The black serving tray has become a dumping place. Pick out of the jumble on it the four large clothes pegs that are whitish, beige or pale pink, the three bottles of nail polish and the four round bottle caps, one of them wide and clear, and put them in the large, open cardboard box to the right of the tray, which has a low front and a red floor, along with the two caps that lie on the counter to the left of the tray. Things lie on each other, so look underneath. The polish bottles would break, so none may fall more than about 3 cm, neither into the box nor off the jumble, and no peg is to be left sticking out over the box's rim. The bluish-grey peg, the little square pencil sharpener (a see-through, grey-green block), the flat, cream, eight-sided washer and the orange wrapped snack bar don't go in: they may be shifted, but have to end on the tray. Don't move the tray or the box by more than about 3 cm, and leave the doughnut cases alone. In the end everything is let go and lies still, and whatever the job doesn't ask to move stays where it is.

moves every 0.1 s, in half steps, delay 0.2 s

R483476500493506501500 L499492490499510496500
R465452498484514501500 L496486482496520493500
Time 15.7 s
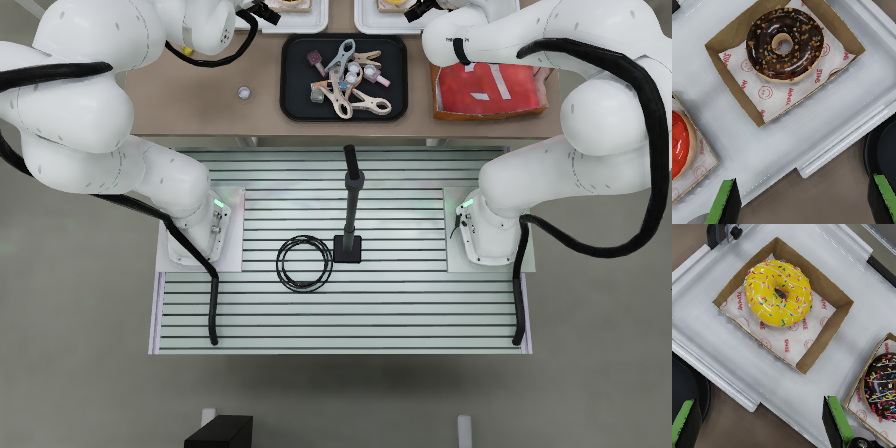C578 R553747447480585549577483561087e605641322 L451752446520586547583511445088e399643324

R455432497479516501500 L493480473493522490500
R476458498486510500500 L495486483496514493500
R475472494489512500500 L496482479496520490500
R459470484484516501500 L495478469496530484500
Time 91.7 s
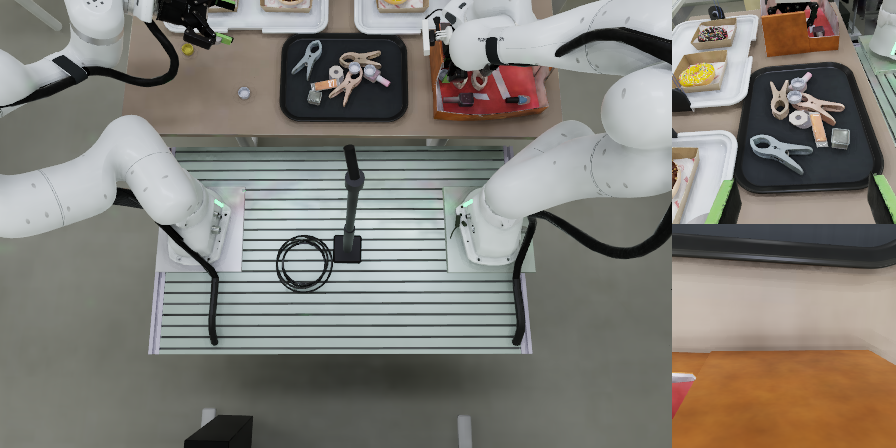C578 R573774412486599500497500600041e622643320 L443726414590544498498500400088e341673306

R501372499
R503382497
R476402501497510494500
R452406502497518494500
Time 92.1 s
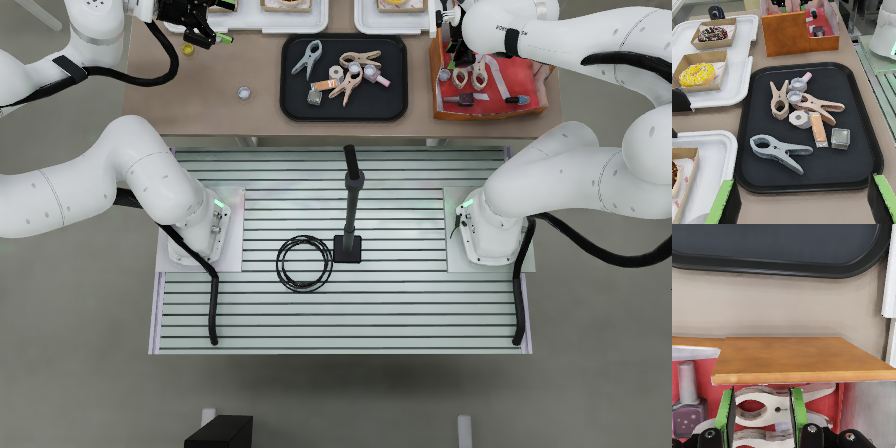C578 R573752412485599500497500600041e627645310 L443726414590544498498500400088e341673306

R432444502497522494500
R432478505497524494500
R433500506497524494500
R428494506497524494500
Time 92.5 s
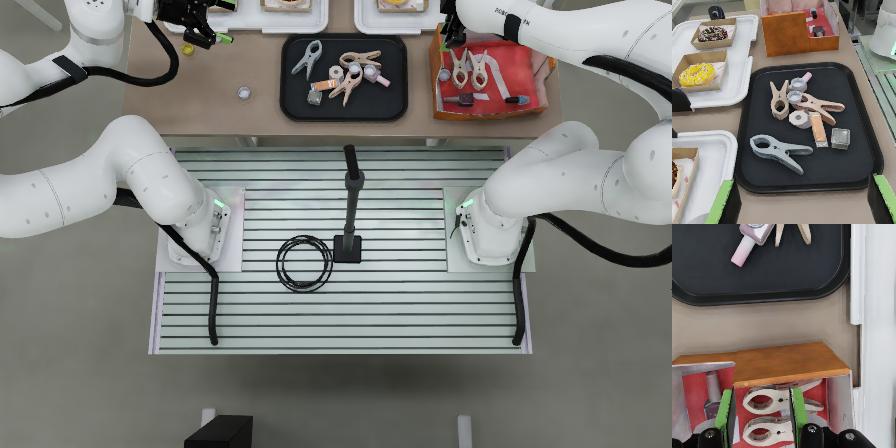C578 R561739412488599500513502599041e625645309 L443726414590544498498500400088e341673306

R429494505499524496500
R431500506497524494500
R429504508499524496500
R429504508499524496500
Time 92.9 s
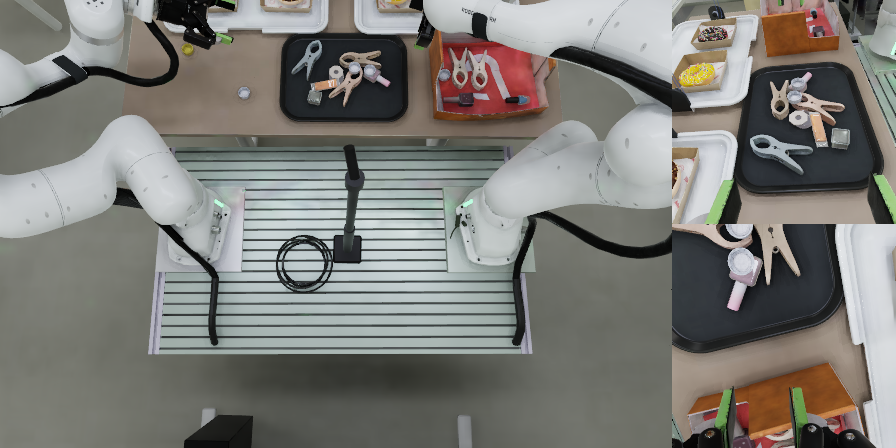C578 R546738413492600500530503595041e617643316 L443726414590544498498500400088e341673306

R429504505499524496500
R431512503499526496500
R432518505499526496500
R436528506499526496500
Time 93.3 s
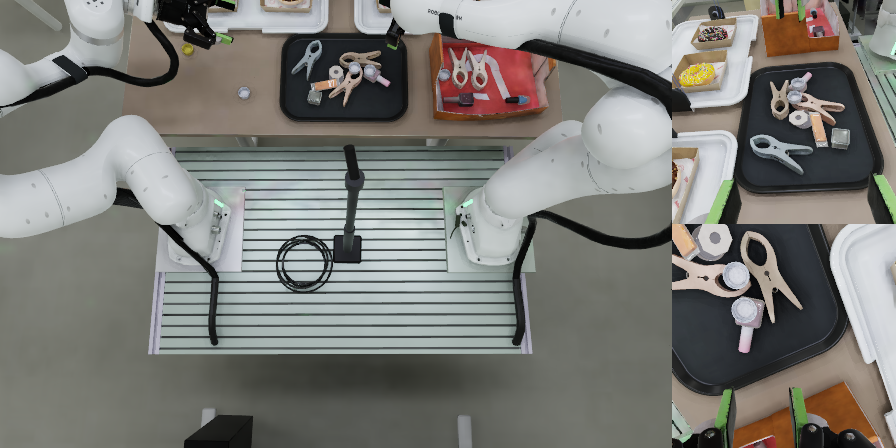C578 R532739414495600500548503588041e608641323 L443726414590544498498500400088e341673306

R439530506500524494500
R463522505501514496500
R473520504500510497500
R479520504500512497500
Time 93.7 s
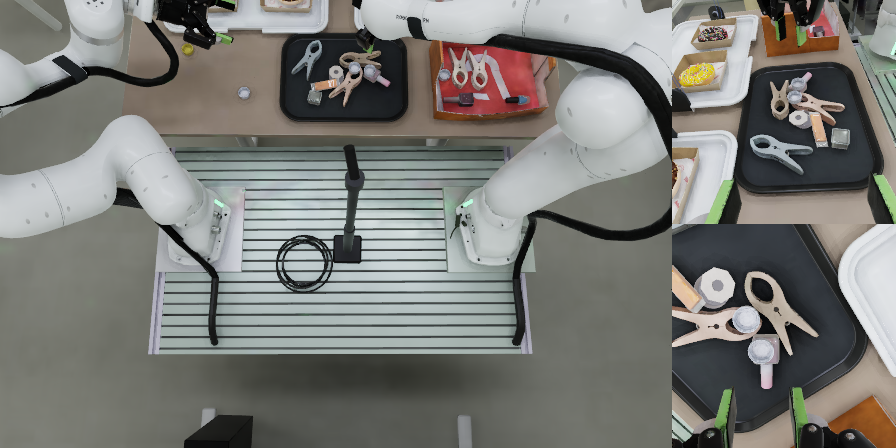C578 R520745415498600500561502579041e600641331 L443726414590544498498500400088e341673306

R470526504500512497500
R473522504501510499500
R483512503501508499500
R489510503501506499500
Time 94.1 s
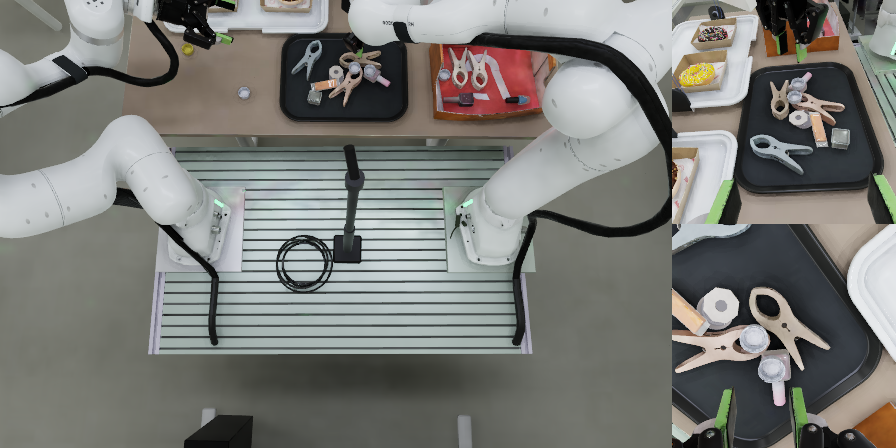C578 R515750415499600499567501574041e596642335 L443726414590544498498500400088e341673306

R486512503501506499500
R486512503
R487510501501504499500
R492506500
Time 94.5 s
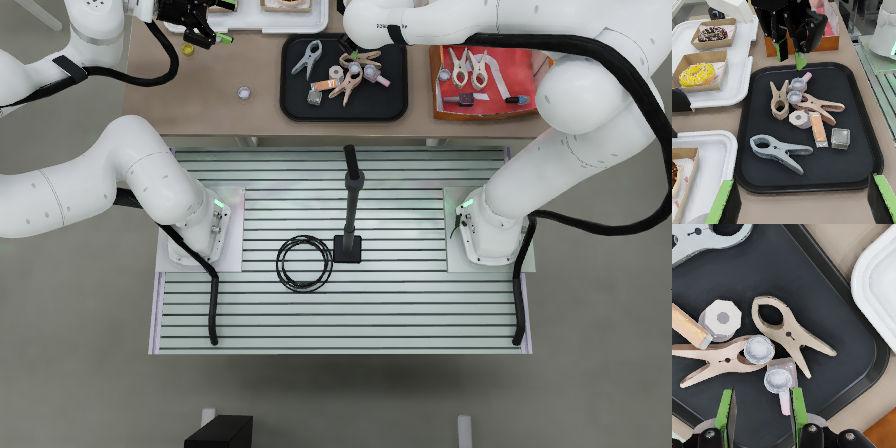C578 R513752415500600500570500571041e595642337 L443726414590544498498500400088e341673306

R494506503500502500500
R494506503500504500500
R494504503
R496502501
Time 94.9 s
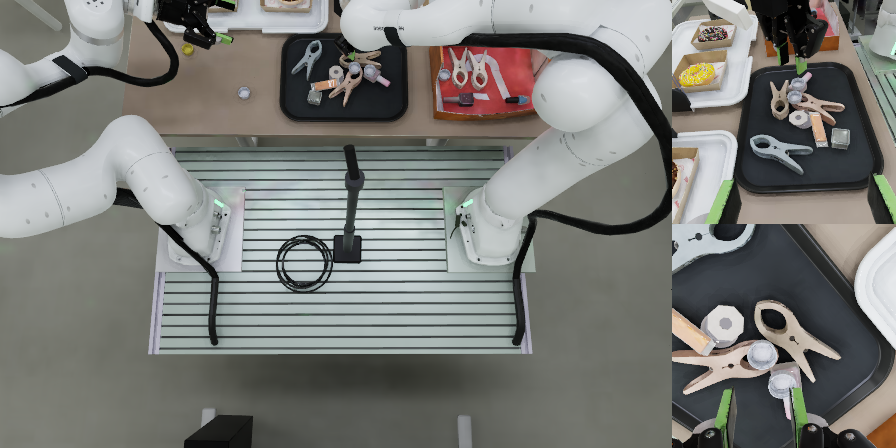C578 R512753415500600500572500570041e594643338 L443726414590544498498500400088e341673306

hold
hold
hold
hold
hold
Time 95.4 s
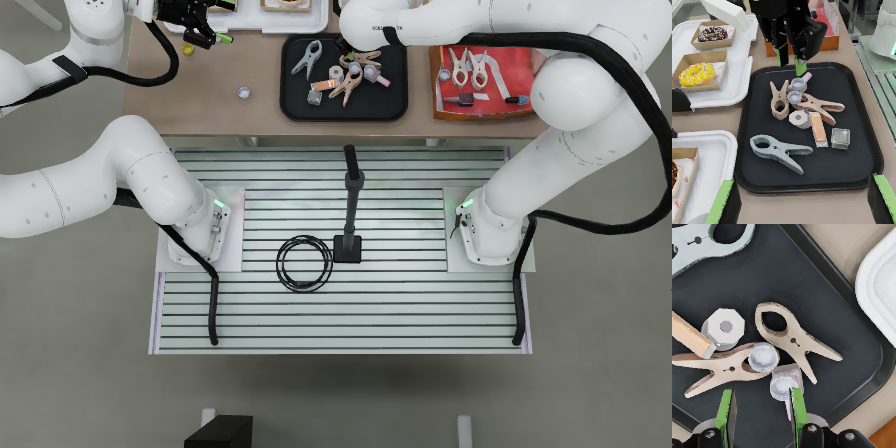C578 R512753415500600500572500569041e593643338 L443726414590544498498500400088e341673306

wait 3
R499530501
R499556501
R500566500
R501544501
R500526500
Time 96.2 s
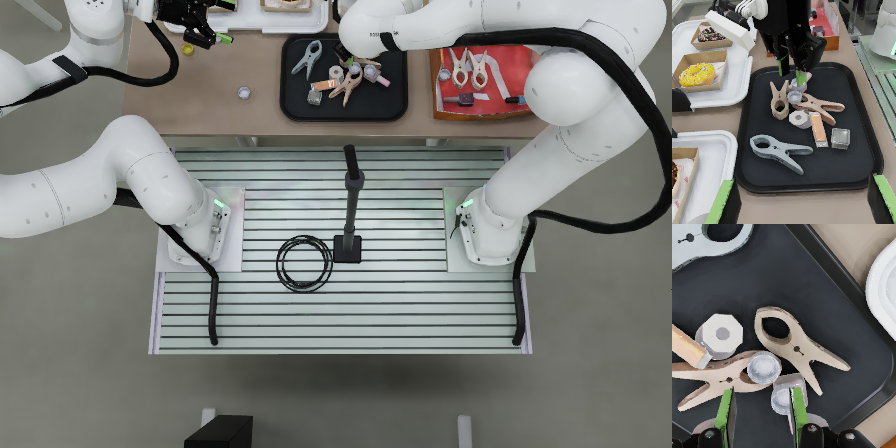C578 R511763415500600500572500569041e591644341 L443726414590544498498500400088e341673306

R500524500
R500526500
R500520500
R500514500
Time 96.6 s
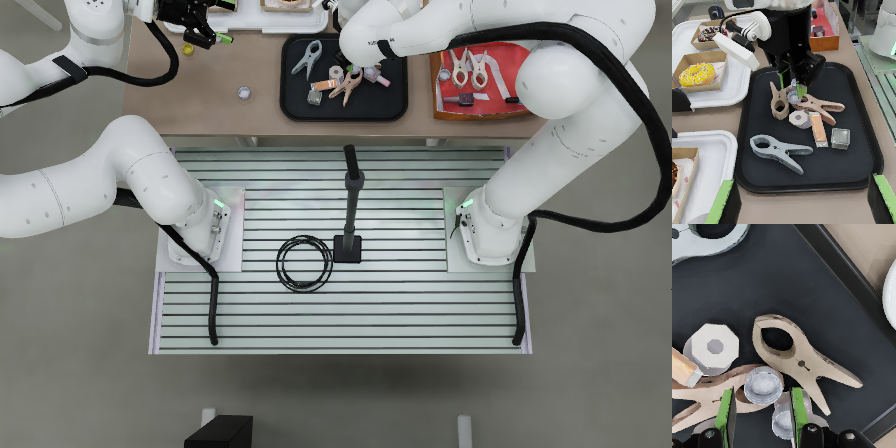C578 R511768415500600500572500569041e589645343 L443726414590544498498500400088e341673306

R500514500
R500514500
R500514500
R501512501
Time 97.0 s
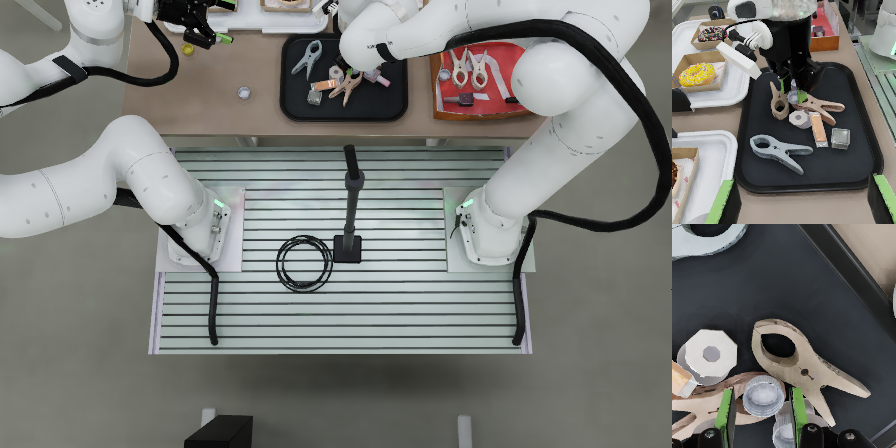C578 R511771415500600500572500569041e587645345 L443726414590544498498500400088e341673306

R501506501
hold
hold
hold
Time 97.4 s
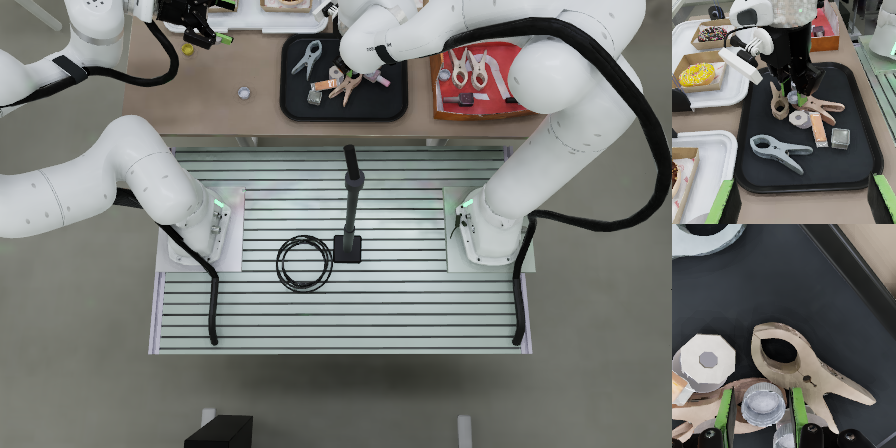C578 R511773415500600500572500569041e587646346 L443726414590544498498500400088e341673306

R501498499500500500460
R501498499500500500460
R500500497500500500461
R501500499499500499469
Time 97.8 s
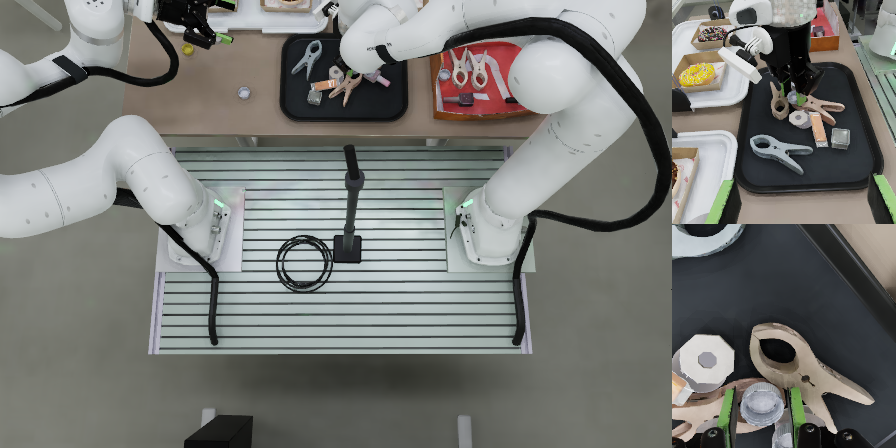C578 R512772416500600500572500569030e587646346 L443726414590544498498500400088e341673306

R500500500500500500469
R500500500500500500469
R497482500
R500464500
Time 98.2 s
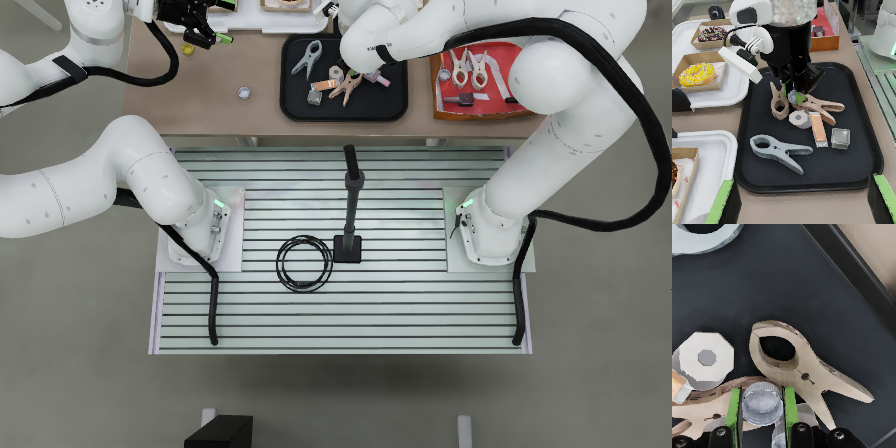C578 R512772415500600500572500569030e588645345 L443726414590544498498500400088e341673306

R504428499
R506408497
R530398496
R552402494
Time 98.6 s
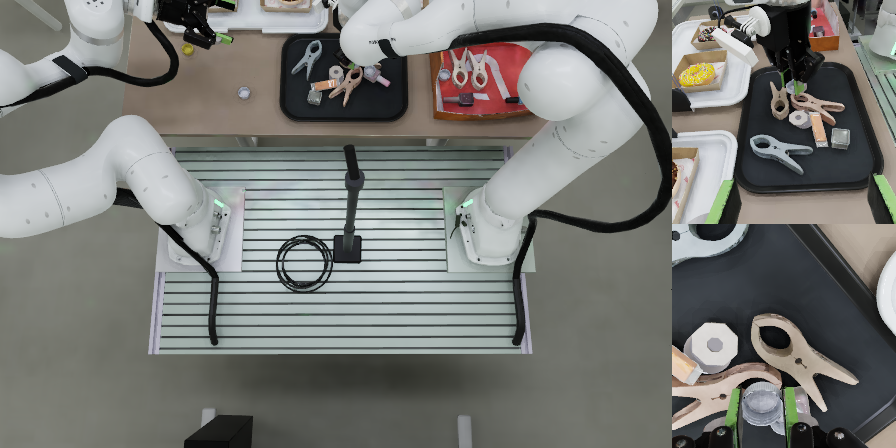C578 R512759416500600501572499569030e592644340 L443726414590544498498500400088e341673306

R542444495
R516482496
R496510499
R497506503
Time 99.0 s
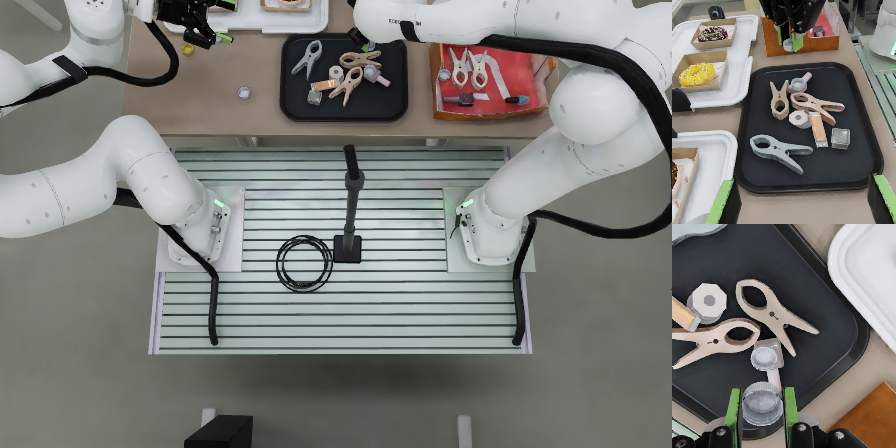C578 R519746414500600500572500569030e599642332 L443726414590544498498500400088e341673306

R499496501
hold
hold
hold
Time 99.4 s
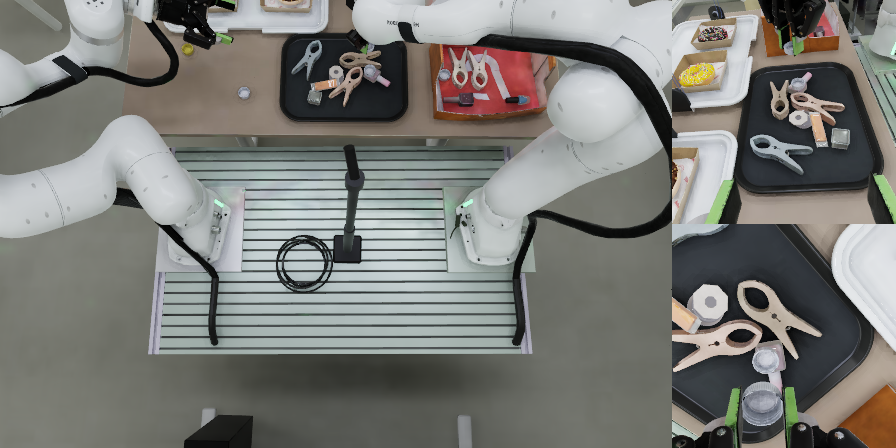C578 R519747415500600500572500569030e600641331 L443726414590544498498500400088e341673306

R528492503499510501490
R556484506499518504490
R576478507500522506490
R569484502501522504490
R565492504500522503490
R568494506499520504490
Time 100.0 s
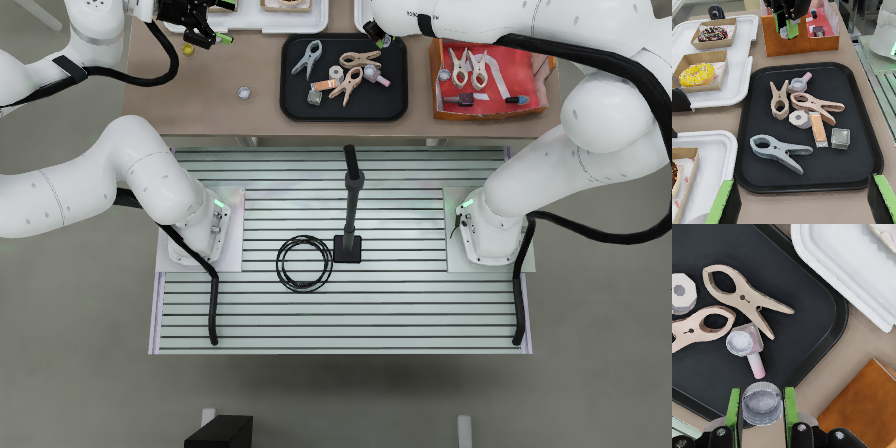C578 R532743416497600500582502557030e605641326 L443726414590544498498500400088e341673306

R571494507499520504490
R568494504499522504490
R566498505499522504490
R569500505499522504490
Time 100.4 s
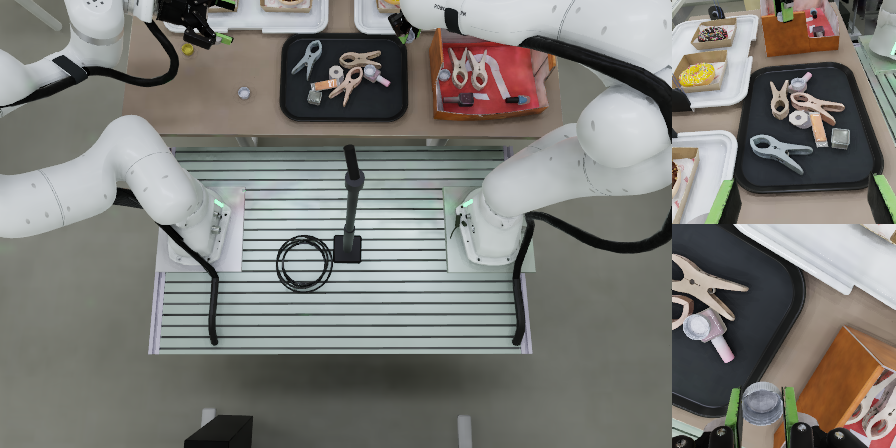C578 R547741418495600500590505543030e610641319 L443726414590544498498500400088e341673306

R569500505499522504490
R568500504499520504490
R569502505497520506490
R569504505497522506490
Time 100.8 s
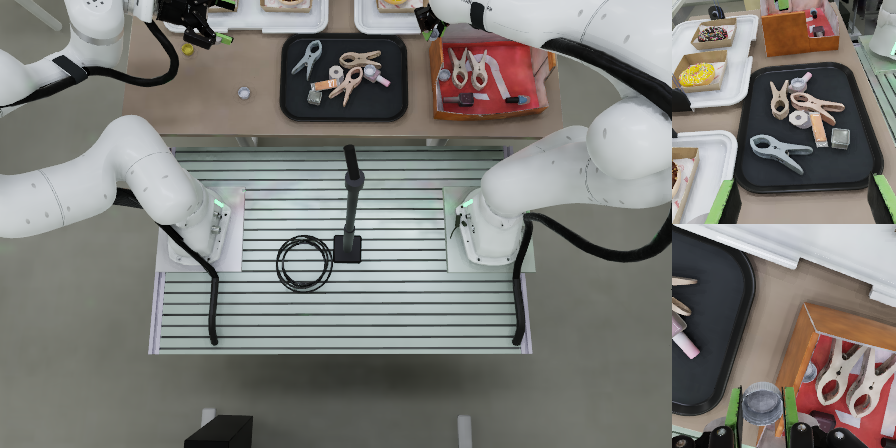C578 R561741419491600500596508527030e614642314 L443726414590544498498500400088e341673306

R566504505499522504490
R559522504499518504490
R555540505499516504490
R552548508500516503490
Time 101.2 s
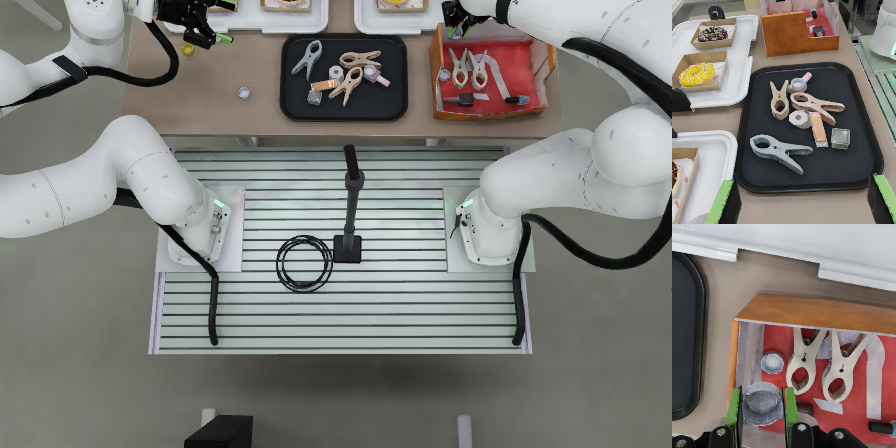C578 R575742420488599499599512511030e616643311 L443726414590544498498500400088e341673306

R531554506500510500490
R511562503
R503566503500500500490
R504544504
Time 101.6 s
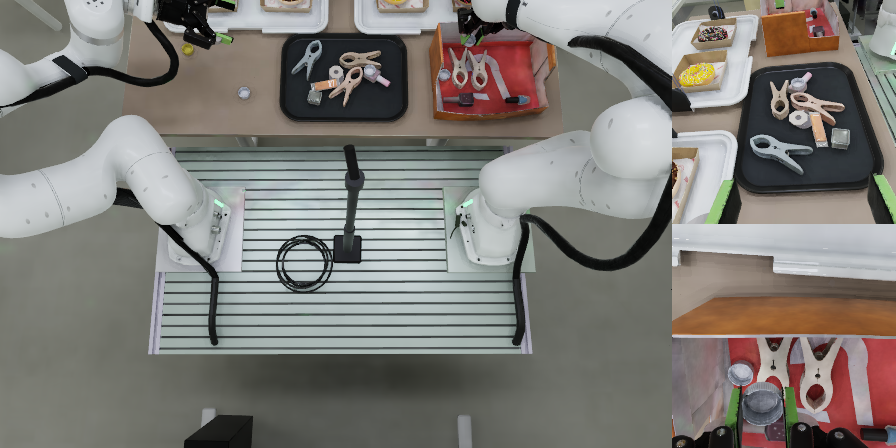C578 R583754421487599499599513503030e615643312 L443726414590544498498500400088e341673306

R503530503
R499528501
R497534500
R497526503
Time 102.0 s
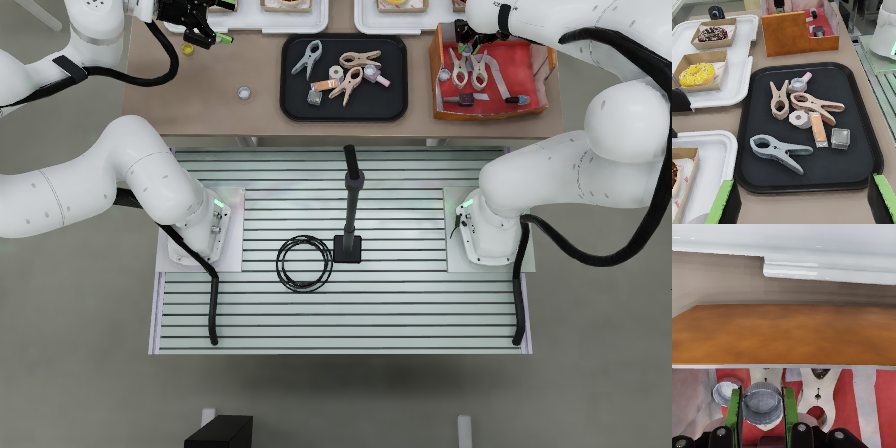C578 R583762421487599499599513503030e614642317 L443726414590544498498500400088e341673306

R499518501
R499516501
R499518501
R499516501
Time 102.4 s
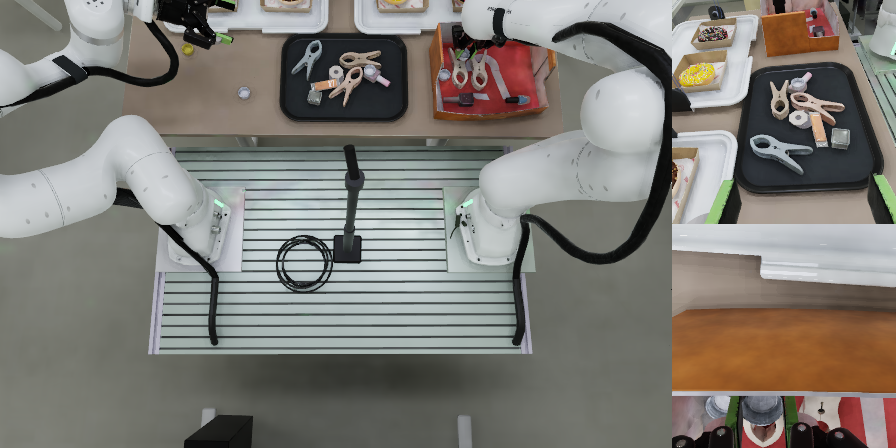C578 R583766421487599499599513503030e613641321 L443726414590544498498500400088e341673306

R499516501
R499512501
R499506501
hold
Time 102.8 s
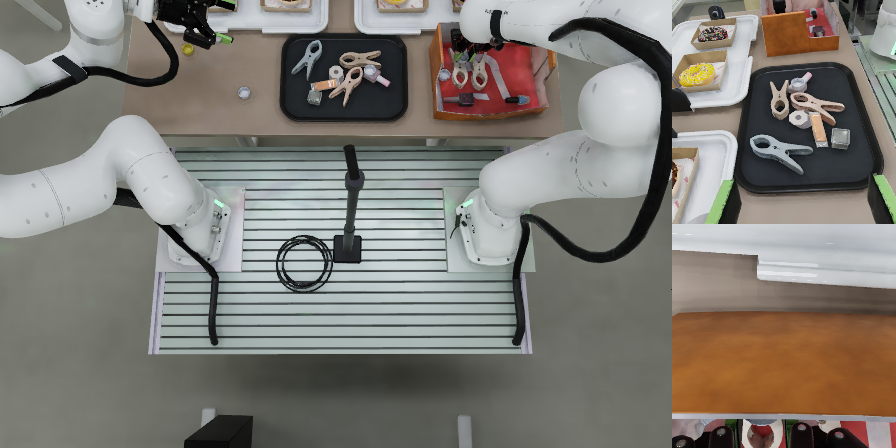C578 R583769421487599499599513503030e612641322 L443726414590544498498500400088e341673306

hold
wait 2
R497500500501500501514
R499500499501500501512
R499500499500500500512
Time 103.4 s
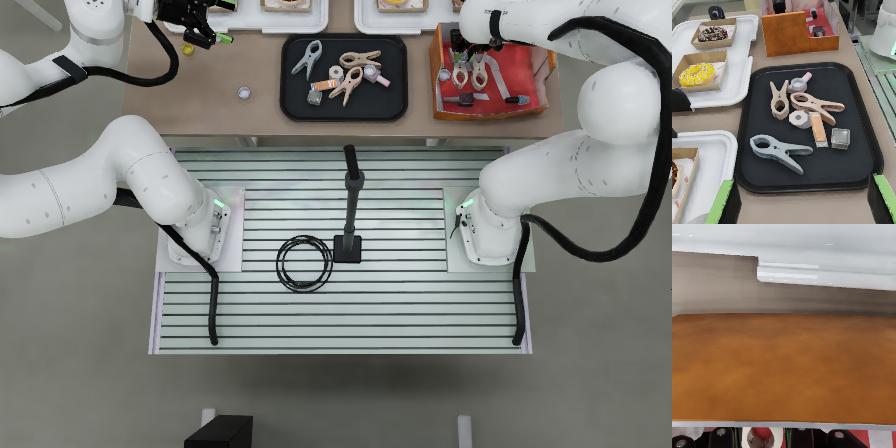C578 R583769422486599500599514503030e612641323 L443726414590544498498500400088e341673306

R500498500500500500507
R500450500
R500404500
R490376496499496499500
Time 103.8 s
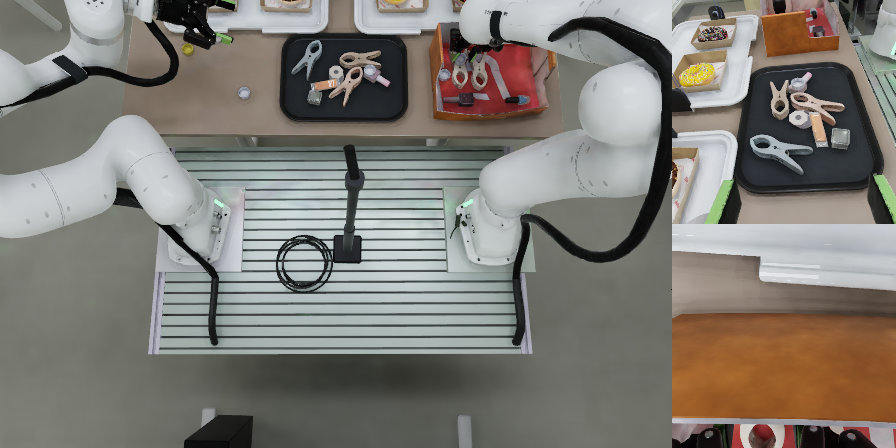C578 R583767422486599500599514503042e613642320 L443726414590544498498500400088e341673306

R480388491500488497500
R459430495501480496500
R448454492503474494500
R438484491503470494500
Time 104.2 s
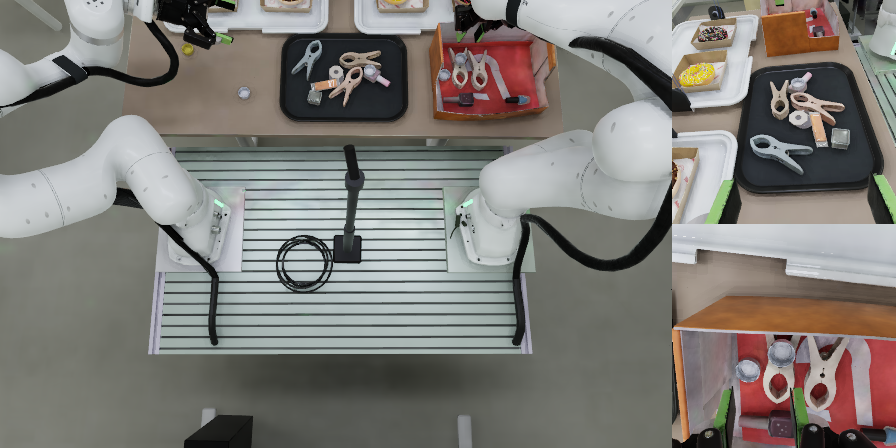C578 R578744421487599500598513512042e617643310 L443726414590544498498500400088e341673306

R434492492504468496500
R434498492503466497500
R434500495504466496500
R432500494503466494500
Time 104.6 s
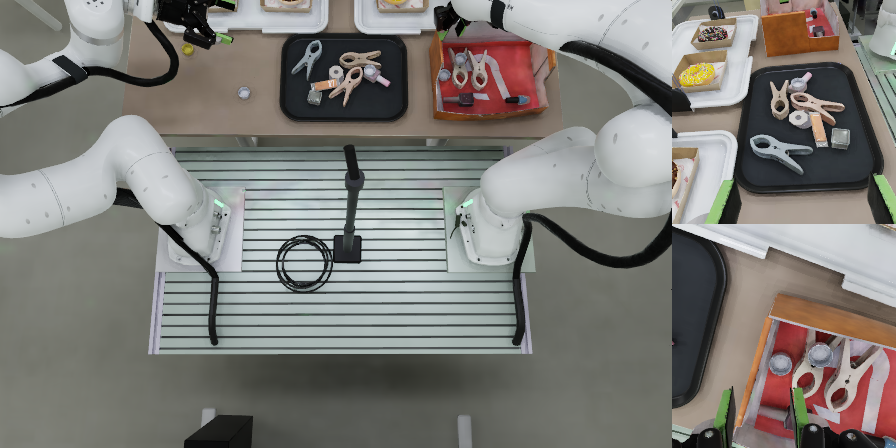C578 R564741419490599500593509537042e616643312 L443726414590544498498500400088e341673306

R431502495503468494500
R432502494501468496500
R434502495503466497500
R434508495501464496500
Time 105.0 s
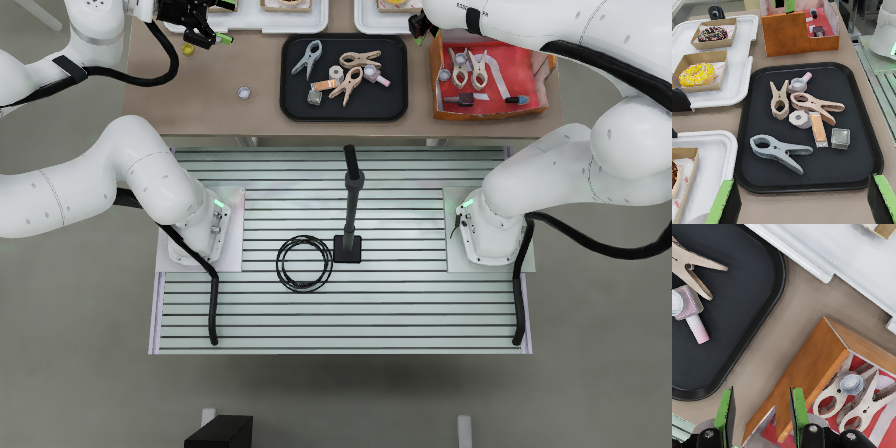C578 R550741417493600500580506559042e613642317 L443726414590544498498500400088e341673306

R434512495503464494500
R434520495503466494500
R441522494501468496500
R465516498500480497500
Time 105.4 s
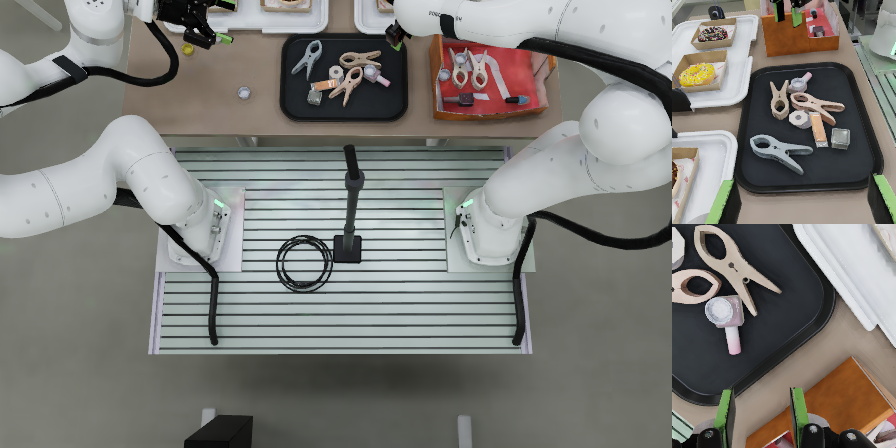C578 R535744415497600500562502579042e609641324 L443726414590544498498500400088e341673306

R473514501501484499500
R473514498501482499500
R468518495500484497500
R475516500500486497500
